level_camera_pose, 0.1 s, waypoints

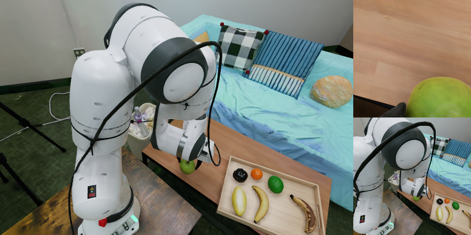R 78 802 472, -1 100 1, 93 2 -37, 76. Camera 889, 2 71 70, 100 -3 0
R519701368499600501593502463076

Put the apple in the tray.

R520698367500600500594500465070
